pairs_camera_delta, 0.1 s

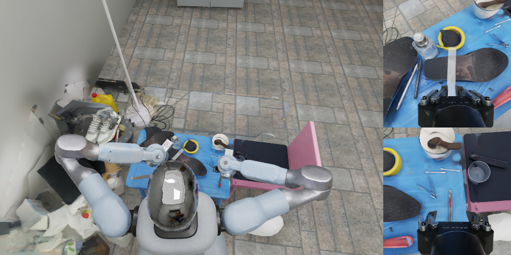R 180 261 1311, 4 31 95, 98 18 -10, 70. L -119 197 1336, 17 25 95, 77 57 -29, 19. Camera 1348, 1 -52 -85

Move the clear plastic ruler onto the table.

R: grip=+1 | L: position x=-30 y=+1 z=-1 rotation rx=-1.1 ry=+4.0 rz=+7.6 grip=-13
